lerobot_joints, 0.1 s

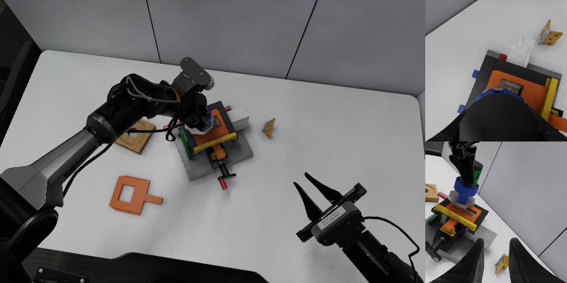R joints -11 66 -24 -78 -55 28, 290 -193 266, 73 65 -20, 67 -62 40, 19. L joints -29 113 -99 -7 48 15, 451 48 201, 40 -32 -86, -62 -78 0, 44. Camera 101 -46 870, 38 6 -92, 16 -99 0
{"right_j1.pos": -10.9, "right_j2.pos": 65.8, "right_j3.pos": -23.9, "right_j4.pos": -77.5, "right_j5.pos": -54.6, "right_j6.pos": 27.9, "right_grip.pos": 20, "left_j1.pos": -28.7, "left_j2.pos": 112.7, "left_j3.pos": -98.8, "left_j4.pos": -6.9, "left_j5.pos": 48.1, "left_j6.pos": 14.6, "left_grip.pos": 44}

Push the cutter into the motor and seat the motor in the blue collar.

{"right_j1.pos": -10.9, "right_j2.pos": 65.8, "right_j3.pos": -23.9, "right_j4.pos": -77.5, "right_j5.pos": -54.6, "right_j6.pos": 27.9, "right_grip.pos": 18, "left_j1.pos": -28.8, "left_j2.pos": 113.7, "left_j3.pos": -97.8, "left_j4.pos": -6.6, "left_j5.pos": 46.9, "left_j6.pos": 14.2, "left_grip.pos": 0}
